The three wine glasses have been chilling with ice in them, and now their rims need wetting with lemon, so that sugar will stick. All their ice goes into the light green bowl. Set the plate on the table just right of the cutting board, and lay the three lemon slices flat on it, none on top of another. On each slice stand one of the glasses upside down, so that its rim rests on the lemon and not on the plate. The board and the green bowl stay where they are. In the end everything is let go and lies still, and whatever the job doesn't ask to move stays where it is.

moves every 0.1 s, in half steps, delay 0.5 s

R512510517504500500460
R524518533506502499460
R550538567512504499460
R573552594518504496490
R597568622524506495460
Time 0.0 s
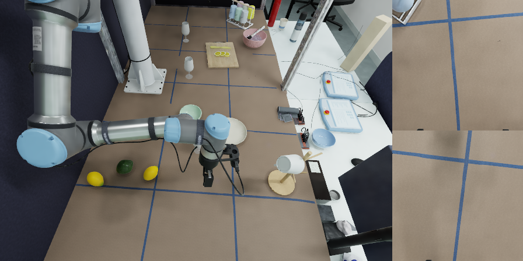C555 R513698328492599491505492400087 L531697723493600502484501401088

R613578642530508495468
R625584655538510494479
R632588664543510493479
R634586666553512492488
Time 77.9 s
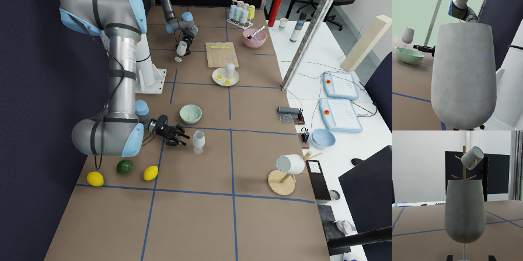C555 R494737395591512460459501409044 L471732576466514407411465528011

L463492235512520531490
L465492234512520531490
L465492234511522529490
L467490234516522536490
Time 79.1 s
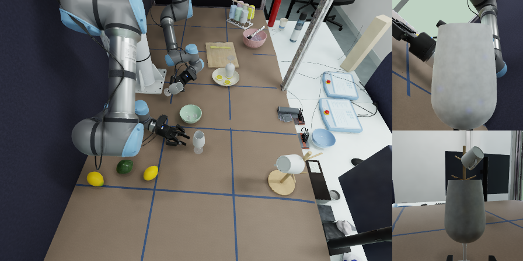C555 R494737395591512460459501409044 L461730481439507421444426537011

L572436445579502610490
L570440447572500598490
L567444452562500585490
L559452457553500572490
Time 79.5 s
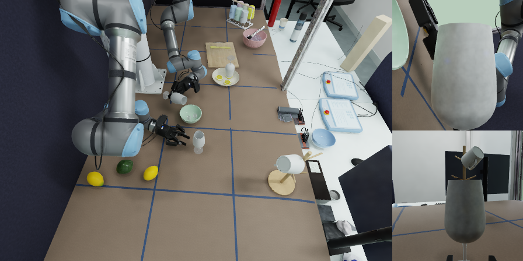C555 R494737395591512460459501409044 L463727468435502424483402512011

L554458461543500561490
L548464464539500556490
L544466467536500552490
L545468469536500550490
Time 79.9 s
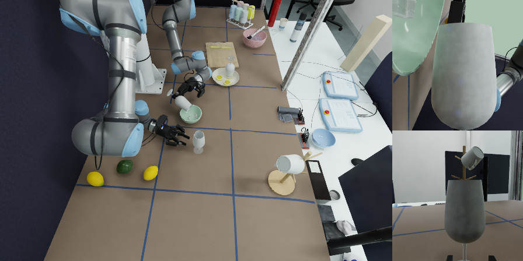C555 R494737395591512460459501409044 L471720462435498424527406480011

L543468469536500548490
L548462466541500554490
L554458461543500559490
L563440456548500565490
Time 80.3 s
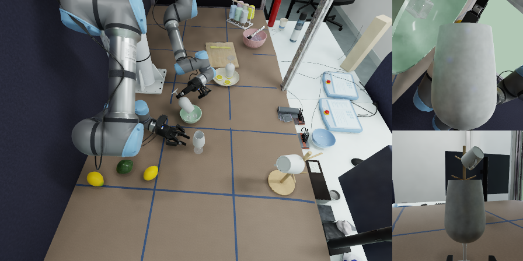C555 R494737395591512460459501409044 L477715457436495424551423462011

L573424453550500569490
L570422460545500561490
L564426464538498552490
L546446477526498537490
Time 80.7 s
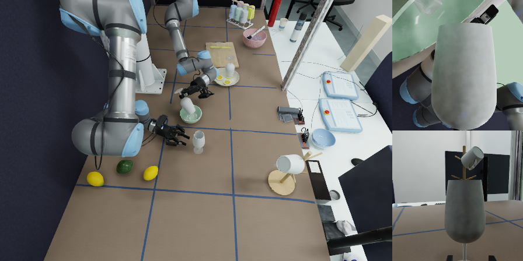C555 R494737395591512460459501409044 L482711453437493423566443451011

L530466484517498522490
L517480492508500513490
L507488495503500506490
L504492498
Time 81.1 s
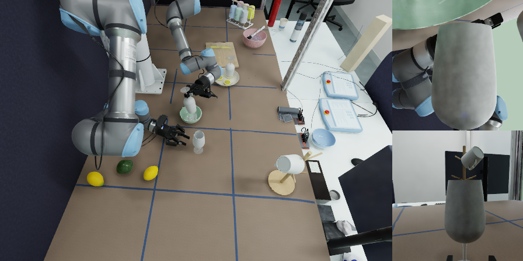C555 R494737395591512460459501409044 L490703448439492421577473443011

L502496498
hold
hold
hold
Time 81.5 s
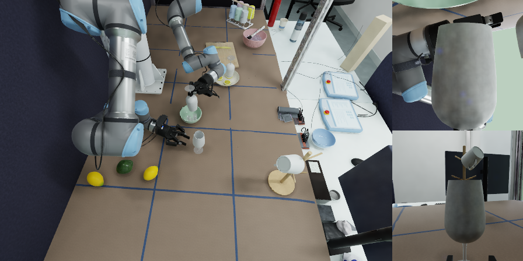C555 R494737395591512460459501409044 L495698446440492420580488441011

hold
hold
hold
L506496513500494500490
